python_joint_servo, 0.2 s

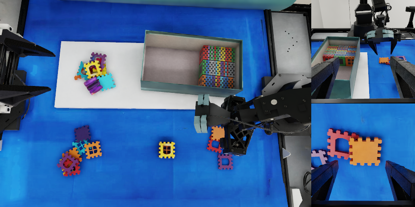R joints 14 -7 49 11 44 15, -91 -222 55, -15 6 -99, 98 -14 -16, 58. L joints -1 -56 71 0 -16 -1, -2 188 297, -1 -100 2, -100 1 2, 61. Camera -130 10 655, 20 -5 -98, 1 -100 6
right.servo_j([0.244, -0.130, 0.858, 0.195, 0.761, 0.258])
right.gripper.move(0.058)
left.servo_j([-0.012, -0.983, 1.237, 0.002, -0.277, -0.023])
left.gripper.move(0.061)

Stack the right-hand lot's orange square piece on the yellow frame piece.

right.servo_j([0.252, -0.118, 0.869, 0.192, 0.760, 0.259])
right.gripper.move(0.059)
